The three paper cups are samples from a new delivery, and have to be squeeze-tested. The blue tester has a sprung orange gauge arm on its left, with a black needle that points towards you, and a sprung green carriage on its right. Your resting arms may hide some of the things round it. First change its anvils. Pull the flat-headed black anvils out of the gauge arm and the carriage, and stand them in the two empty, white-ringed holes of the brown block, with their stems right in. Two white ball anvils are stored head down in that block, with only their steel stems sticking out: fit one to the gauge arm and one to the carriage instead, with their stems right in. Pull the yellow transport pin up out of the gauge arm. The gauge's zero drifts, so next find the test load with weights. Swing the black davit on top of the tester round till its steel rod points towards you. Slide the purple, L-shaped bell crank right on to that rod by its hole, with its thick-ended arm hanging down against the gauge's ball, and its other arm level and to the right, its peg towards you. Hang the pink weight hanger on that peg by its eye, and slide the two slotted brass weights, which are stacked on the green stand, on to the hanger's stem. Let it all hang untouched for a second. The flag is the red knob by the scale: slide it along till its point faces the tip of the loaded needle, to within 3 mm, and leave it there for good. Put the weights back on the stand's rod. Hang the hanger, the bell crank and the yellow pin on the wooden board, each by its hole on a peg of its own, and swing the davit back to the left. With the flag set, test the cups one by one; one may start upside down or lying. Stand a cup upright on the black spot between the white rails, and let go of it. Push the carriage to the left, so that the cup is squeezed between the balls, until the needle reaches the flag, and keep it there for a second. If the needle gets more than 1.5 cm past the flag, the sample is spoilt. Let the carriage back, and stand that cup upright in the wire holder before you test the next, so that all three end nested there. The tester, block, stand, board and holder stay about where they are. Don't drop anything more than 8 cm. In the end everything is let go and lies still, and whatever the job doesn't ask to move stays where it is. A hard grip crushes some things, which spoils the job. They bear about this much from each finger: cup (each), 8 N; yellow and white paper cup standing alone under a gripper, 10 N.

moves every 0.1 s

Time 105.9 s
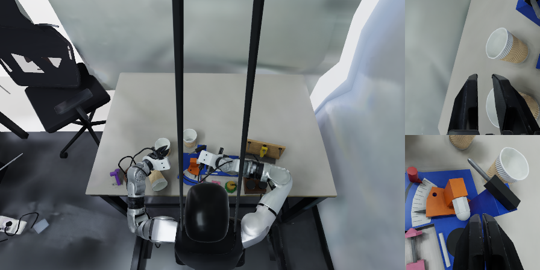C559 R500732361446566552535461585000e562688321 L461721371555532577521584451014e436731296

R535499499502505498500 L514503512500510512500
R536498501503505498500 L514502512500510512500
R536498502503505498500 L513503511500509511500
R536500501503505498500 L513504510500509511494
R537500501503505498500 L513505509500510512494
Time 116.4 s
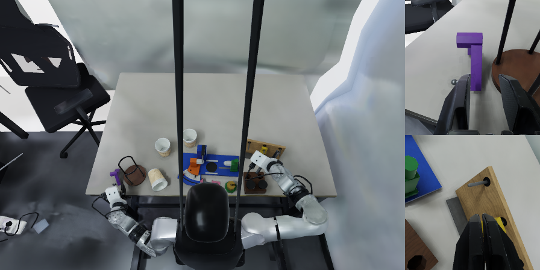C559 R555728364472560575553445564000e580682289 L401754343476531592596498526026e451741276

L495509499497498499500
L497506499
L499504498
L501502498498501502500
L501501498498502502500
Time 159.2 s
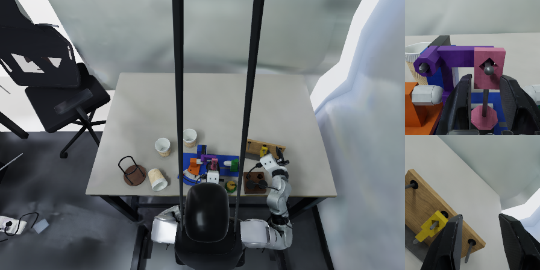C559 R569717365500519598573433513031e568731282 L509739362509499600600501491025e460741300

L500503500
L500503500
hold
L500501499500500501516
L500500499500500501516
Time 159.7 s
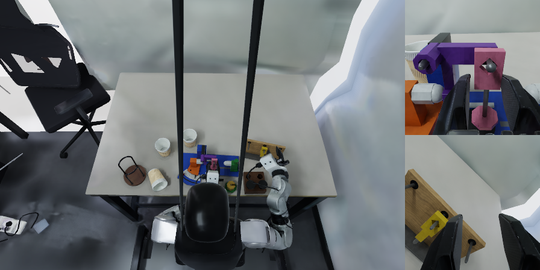C559 R569717365500519598573433513031e568731282 L508740362509499600600501491032e461741300

L500500499500500501512
hold
hold
hold
hold
L500501492
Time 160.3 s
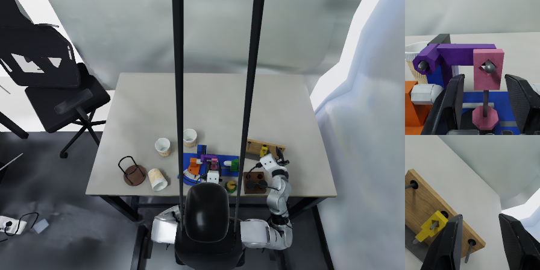C559 R569717365500519598573433513031e568731282 L509740362509499600600501491039e460741300

L500501484
L500501479
L500500478501501499500
L507498483498507502500
L515496487495514504500
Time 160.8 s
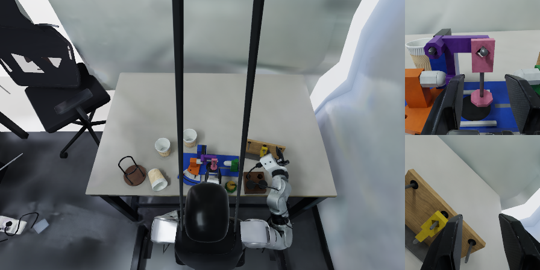C559 R569717365500519598573433513031e568731282 L509739354513500599599503487039e458741296

L520500489492518506507
L521504488490519506507
L520508486490519506507
L518510484490519505500
L516513482489519505506
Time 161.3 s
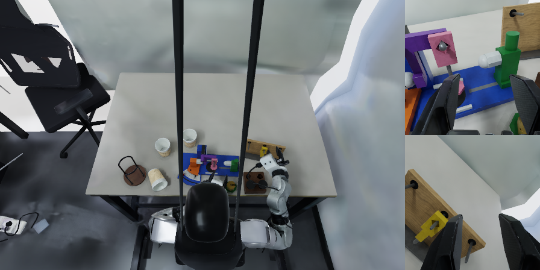C559 R569717365500519598573433513031e568731282 L517742348539515591591508460049e454740299

L515514481488519504505
L513516479488518504500
L511516480490515503500e492498497
L508513483492512502500e494499496
L505511487493509501500
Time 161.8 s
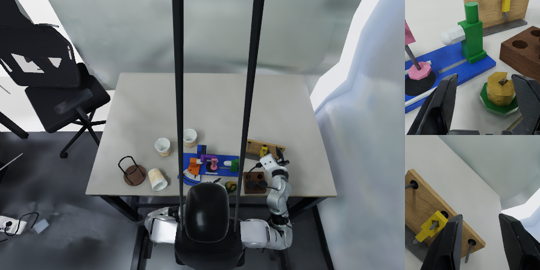C559 R569717365500519598573433513031e568731282 L522747340557529577579506439052e450738299

L502509491494507501500
L502509492495506500500
L502508492495505500500
L502507492496504500500
L501508492495504501500
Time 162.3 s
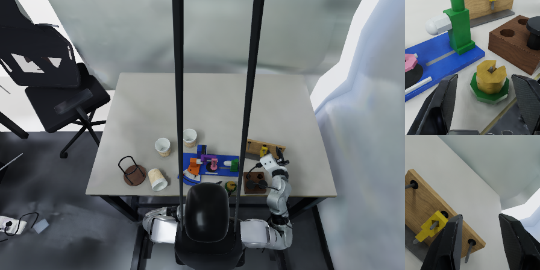C559 R569717365500519598573433513031e568731282 L523750337563534570574503433052e448738299

L501508493495504501500
L501506494496503500500
L500504497
L499502499
L499502500
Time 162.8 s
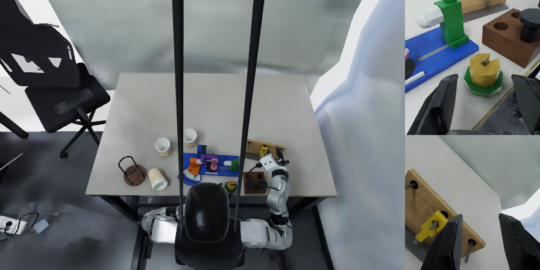C559 R569717365500519598573433513031e568731282 L523752335565536567571502430052e448737299

L499502500
hold
hold
L506505506
L510507511499498500500
L512508513
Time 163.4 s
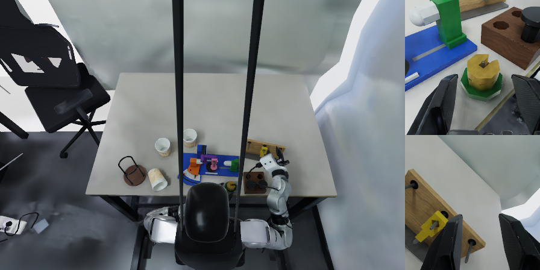C559 R569717365500519598573433513031e568731282 L526754337565537567572500430052e450738300

L507505510
L506504509
L506502509
L507501509
L506501509
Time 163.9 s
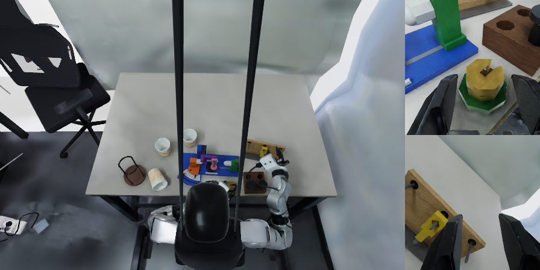C559 R569717365500519598573433513031e568731282 L528756340564538567572500431052e453739301

L505501507
L504501506
L504500506
L503498505
L501497503
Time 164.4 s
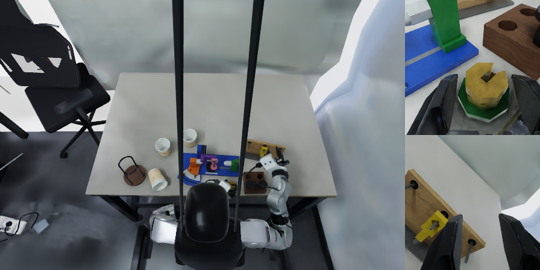C559 R569717365500519598573433513031e568731282 L530757341564538567572500431052e455739302

L500497501501499500471
L500497501501499500471
L501497501501500500482
L501497501501500499488
L501497501501500499488
L501497501501500499488
L501497501
L501497501
L501497501
L501498500
hold
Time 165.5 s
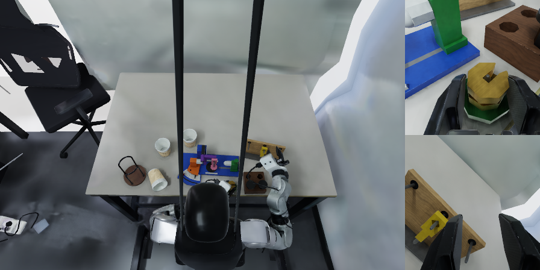C559 R569717365500519598573433513031e568731282 L530757342563538568573500432036e455739302

hold
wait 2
L500492500
L500484500
L499480499
L499480499
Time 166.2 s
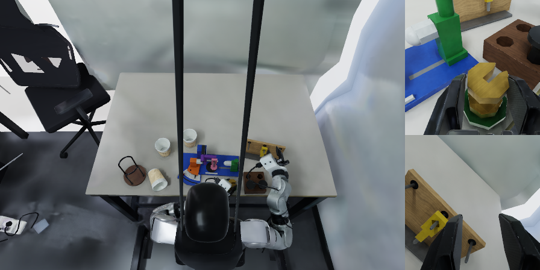C559 R569717365500519598573433513031e568731282 L530750342564536568573500431036e455738303

L498488499
L498496500
L487492506500493500490
L475484513501485498490
L467483516501480497490
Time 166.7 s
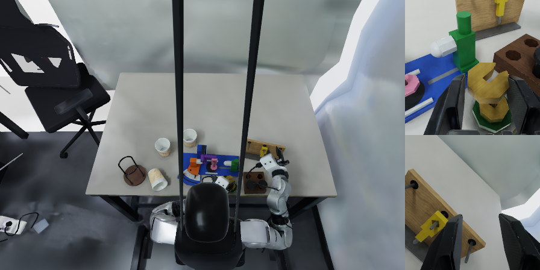C559 R569717365500519598573433513031e568731282 L525744344557533575580499439036e455738303

L466489517500479498490
L467497517500479499490
L467502516499479500490
L469508515498479500490
L470510516499480501490
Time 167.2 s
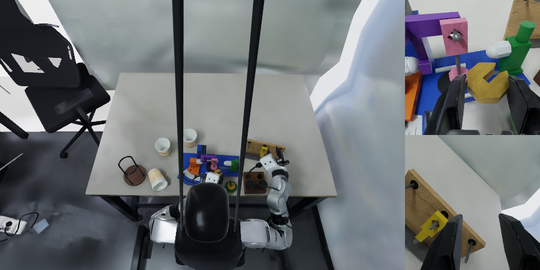C559 R569717365500519598573433513031e568731282 L512743351533533588594497466036e454740299

L479510511499486502490
L482512509498488503490
L485513507498490503490
L484516507497490503490
L486514506498491503490
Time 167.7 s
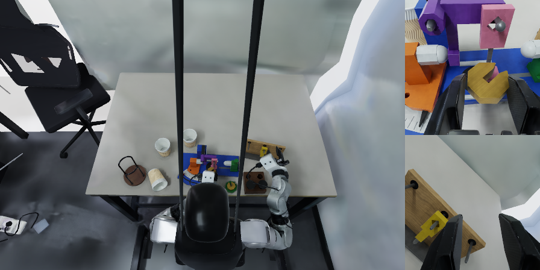C559 R569717365500519598573433513031e568731282 L505747355517535592598498482036e455741297

L489511504498493502490
L493510505499495502490
L496509506498496503490
L498509507498496503490
L499508507499496503490e509502500
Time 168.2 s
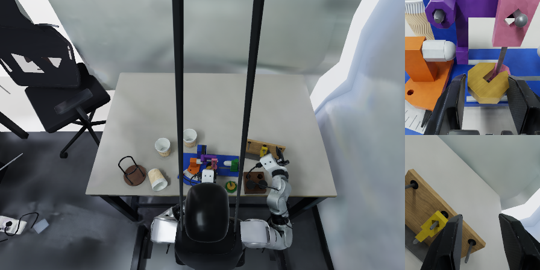C559 R569717365500519598573433513031e568731282 L504749357510536593599499490036e457741297

L499509506499497503490
L498506504
L498506501
L499504500
L499504500
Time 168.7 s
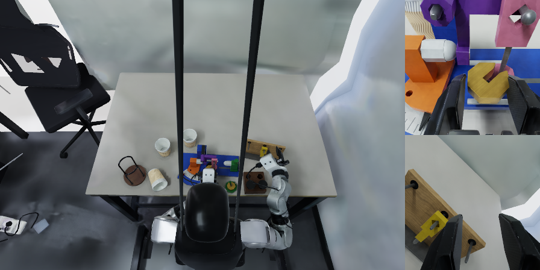C559 R569717365500519598573433513031e568731282 L504750359508536593600500492036e459741297

L499504500
L499503500
L499502500
hold
hold
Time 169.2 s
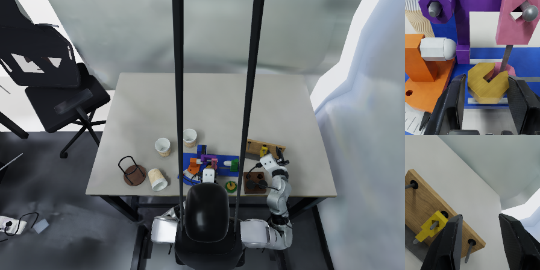C559 R569717365500519598573433513031e568731282 L504751359507537593600501492036e459741297

hold
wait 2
L502500502
L504500504
L505500504
L505500504
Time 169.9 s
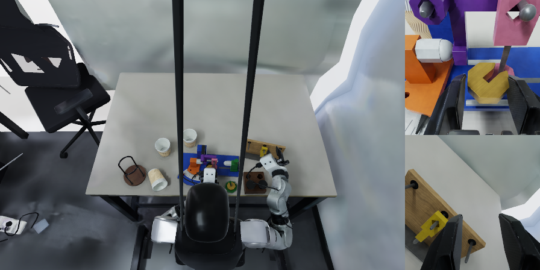C559 R569717365500519598573433513031e568731282 L504751360507537593600502492036e460741298

L505499504
L505499505
L504498505
L505498505
L506498506
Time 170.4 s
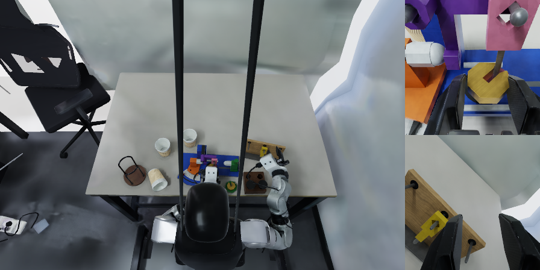C559 R569717365500519598573433513031e568731282 L506751361507538592600502492036e462741299

L507498506
L506498507
L506498506
L504498504
L502498502
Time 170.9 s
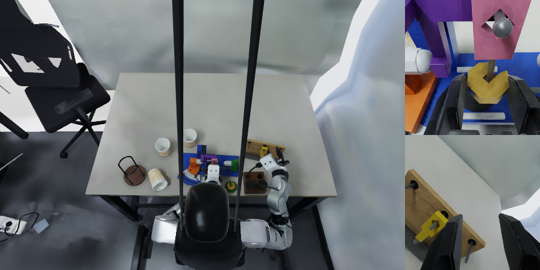C559 R569717365500519598573433513031e568731282 L508752363507538592600502492036e464741300

L501498501
L501497501
L501497501
L501498501
hold
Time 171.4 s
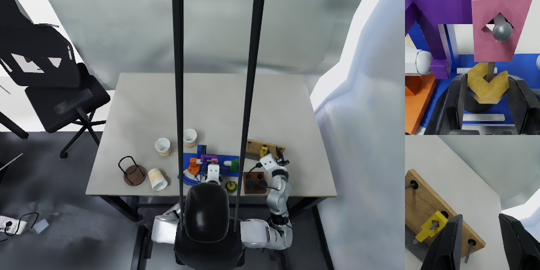C559 R569717365500519598573433513031e568731282 L509751363507537593600501492036e464741300

hold
hold
hold
L500503500
L500506500
L500505499
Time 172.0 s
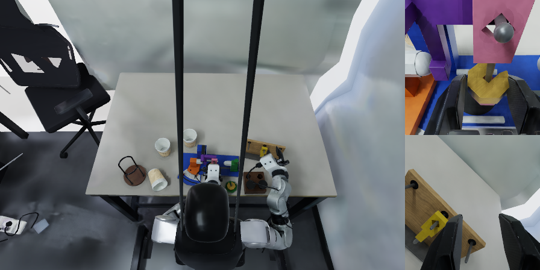C559 R569717365500519598573433513031e568731282 L509751364507536593600501492036e464741300

L500504498
L500503498499500500514
L500503498499500500512
L500503498499500500509
L500504498
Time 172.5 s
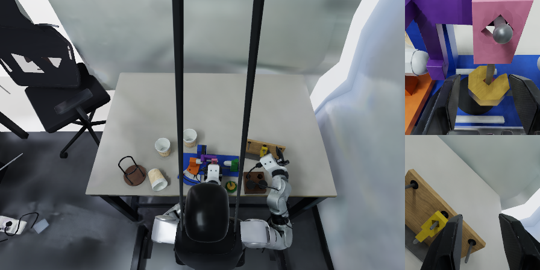C559 R569717365500519598573433513031e568731282 L509752364507536593600500492046e464741300

L500503498
L500502499
L500499491
L499496483
L499492478
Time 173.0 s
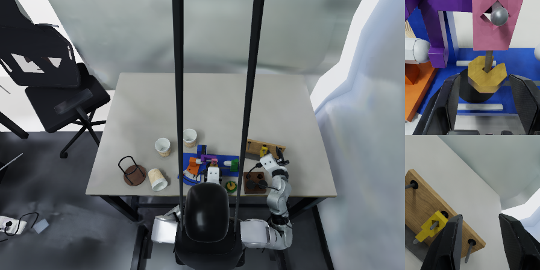C559 R569717365500519598573433513031e568731282 L508752360507538592600500492047e464741298

L499489477
L508488475497508502500
L518488473493514503500
L525494471489520504505
L527498470489521503505
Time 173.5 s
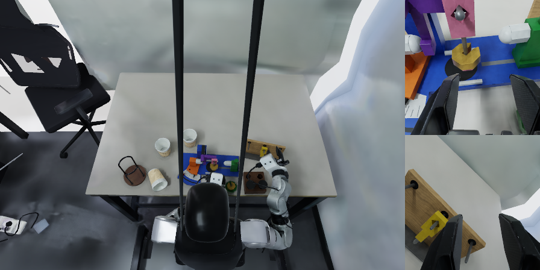C559 R569717365500519598573433513031e568731282 L513748349519545587597503477049e464742297

L524503471489520503505
L522505474491517502500
L518506479492514502500
L515506484494512502500
L512506486495510501500
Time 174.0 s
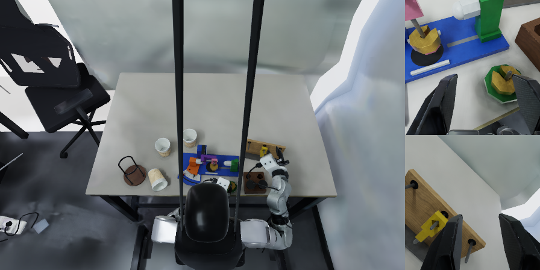C559 R569717365500519598573433513031e568731282 L521750340534555576590503457053e465742298

L510507489496508501500e503501497
L508507490496506501500
L506506492497505501500
L505506494497504501500
L506506493497505501500
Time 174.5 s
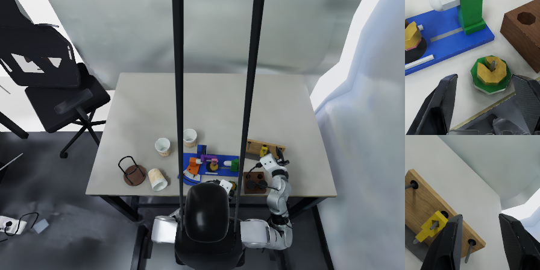C559 R569717365500519598573433513031e568731282 L524752337540559571587502450053e466742297

L506507492497505501500
L505505493498504500500
L503503495498503500500
L501502498
L500502498
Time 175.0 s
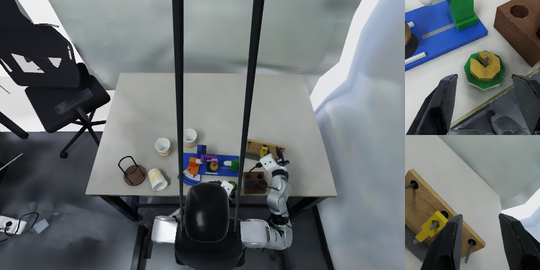C559 R569717365500519598573433513031e568731282 L525753336542560568585502447053e466742297

hold
hold
hold
hold
hold
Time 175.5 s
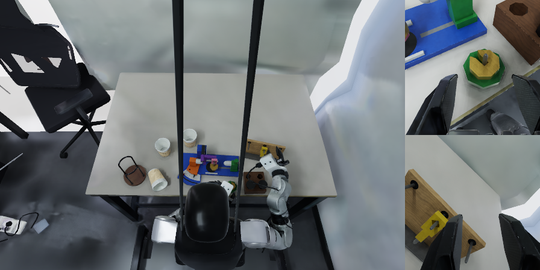C559 R569717365500519598573433513031e568731282 L525754335542561567584501446053e466742297

hold
L504505506500498500500
L508509511
L509511513500497500500
L506507509
L505506508
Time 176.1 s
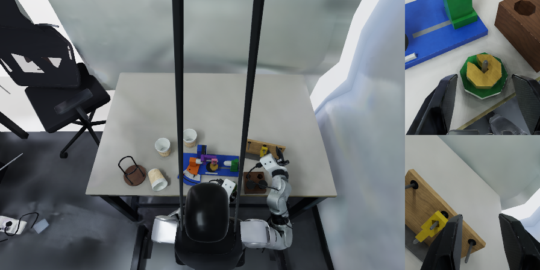C559 R569717365500519598573433513031e568731282 L527757338541562567585500448053e468741298

L505505508
L505505508
L504504507
L503502505
L503502505
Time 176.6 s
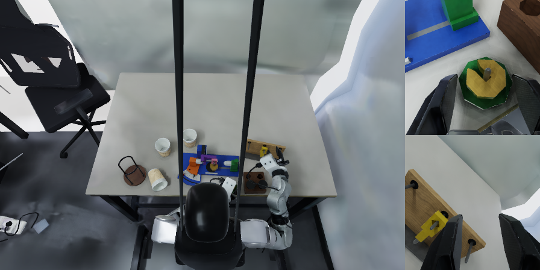C559 R569717365500519598573433513031e568731282 L529760341540562567586500448053e468741300

L504502505
L503500504
L502498502
L501497500501499499471
L501497500501499499471
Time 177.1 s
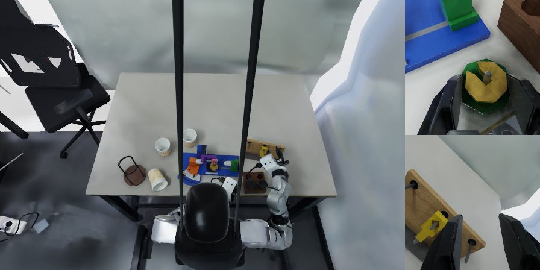C559 R569717365500519598573433513031e568731282 L529761342540562567586500448039e468741300

L501497501501499499482
L501497500501500499488
L501497500501500499488
L501497500501500499488
L501498501
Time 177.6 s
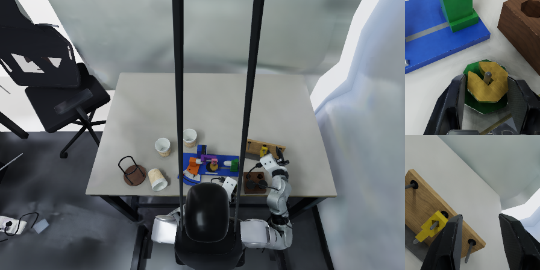C559 R569717365500519598573433513031e568731282 L529760342540561568586500449036e469741300

hold
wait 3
L500492500
L500485500
L500479500
L499479499
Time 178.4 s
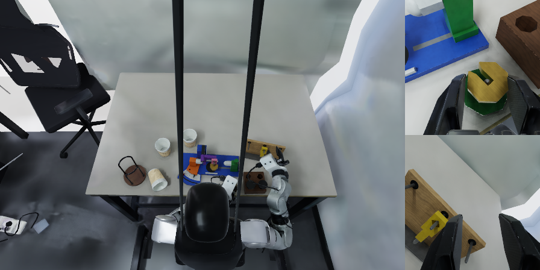C559 R569717365500519598573433513031e568731282 L530755342540560569586500449036e470740300

L499479499
L499479499
L499486500
L499494500
L486500509499496502490
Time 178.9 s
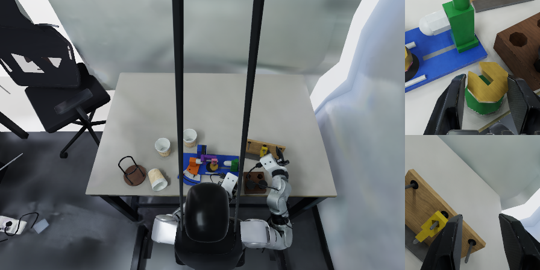C559 R569717365500519598573433513031e568731282 L529748342540561569587500450036e473740302

L476500517500492501490
L474500519500491501490
L476499518500492500490
L480499515499493500490
L480500515500494500490
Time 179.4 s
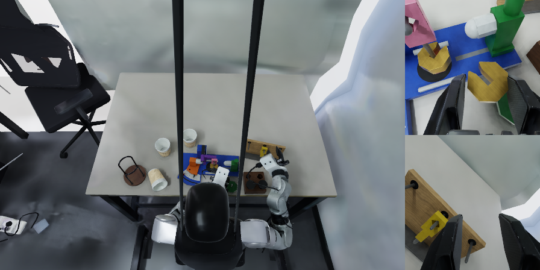C559 R569717365500519598573433513031e568731282 L519748350530561573592501461036e470740303

L484500512500495500490
L486500510500496500490
L492499507
L494499507500498500490
L495499507
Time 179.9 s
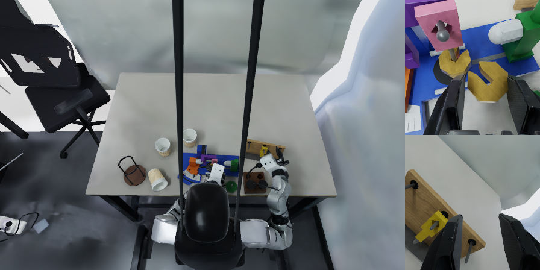C559 R569717365500519598573433513031e568731282 L515748353527560575594500466036e468739303

L494500508
L494501508
L494502508
L496502506
L497502504
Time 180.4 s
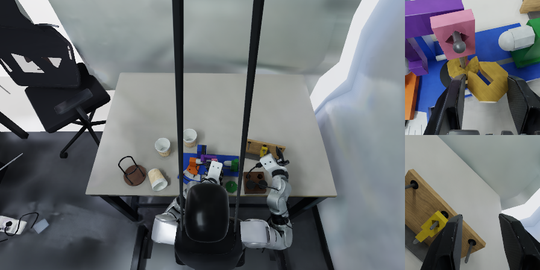C559 R569717365500519598573433513031e568731282 L513748356527560575594500466036e466739305

L498501502
L498500501
L498500502
hold
hold
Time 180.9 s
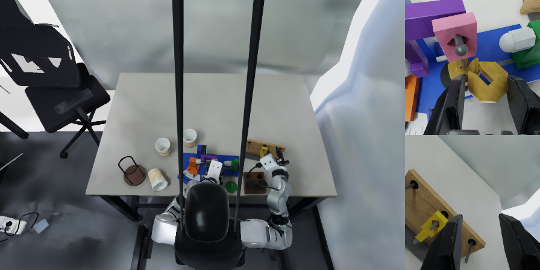C559 R569717365500519598573433513031e568731282 L513748356527561575594500466036e466739305

hold
hold
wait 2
L498501502
L496501505
L496501505
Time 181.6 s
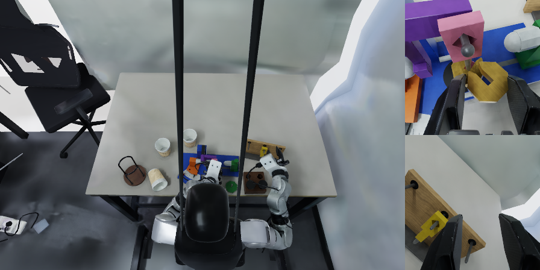C559 R569717365500519598573433513031e568731282 L512748357526561575594501466036e465738306

L497500505
L498500505
L497499506
L497500506
L497499506
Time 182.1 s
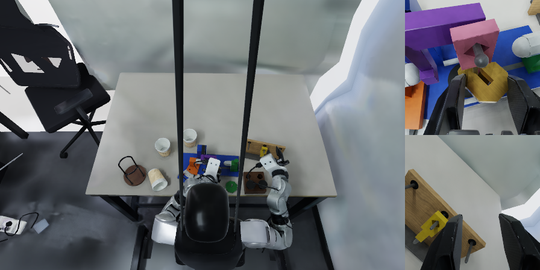C559 R569717365500519598573433513031e568731282 L511749360526561575594501466036e464738307

L497500507
L497499508
L496500508
L496499508
L497499505
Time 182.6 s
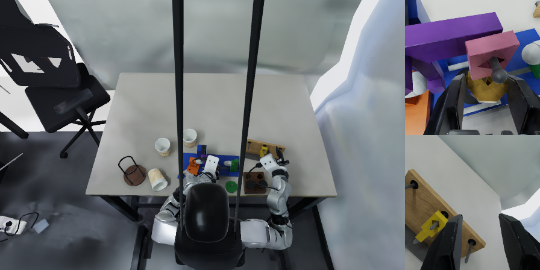C559 R569717365500519598573433513031e568731282 L510749362526561575594501466036e463737308

L499499503
hold
hold
L499499501
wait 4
L500502500
L500505500
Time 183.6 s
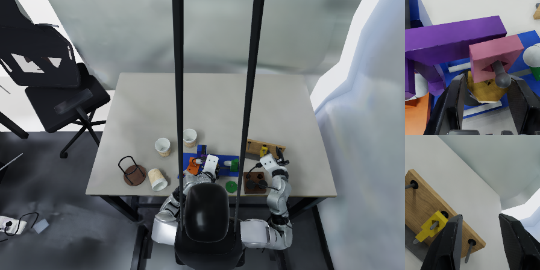C559 R569717365500519598573433513031e568731282 L510749363527561575594500466036e463736309

L500505500
L500505499
L499504499499500501514
L499503499499500501512
L499503499499500501509
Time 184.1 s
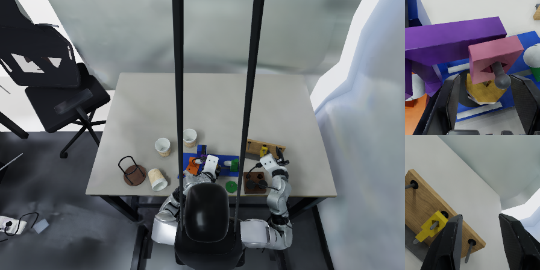C559 R569717365500519598573433513031e568731282 L510749363527560575594500466046e463737308

L499504499
L499503499
L500503499
L498497492
L496491486
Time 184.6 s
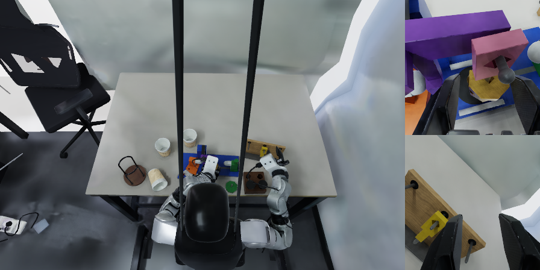C559 R569717365500519598573433513031e568731282 L509750362525562575594501467047e462737308

L495485481
L496483480
L488483478501506496500
L480482475502511493500
L477482476503513492500
